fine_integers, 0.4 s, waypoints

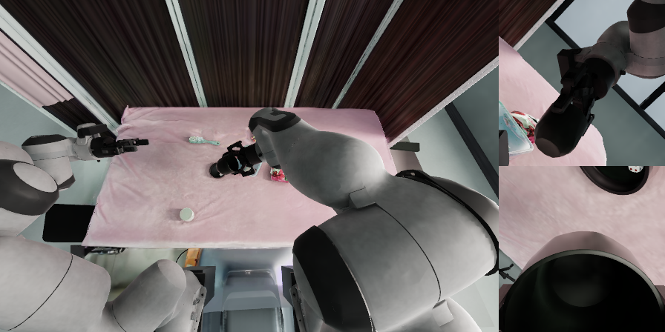R 457 74 164, -4 80 -60, -69 -46 -56, 68. L 486 388 265, 6 -100 1, -71 -4 70, 85. Camera 119 -5 877, 42 0 -91, 0 -100 0
45656,7422,16367,-21059,8091,4617,6845,48610,38817,26463,14963,-5672,6698,8464

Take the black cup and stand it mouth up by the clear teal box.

41685,6137,13108,-25799,10026,2274,2852,48756,39849,26248,14943,-5771,6494,8452
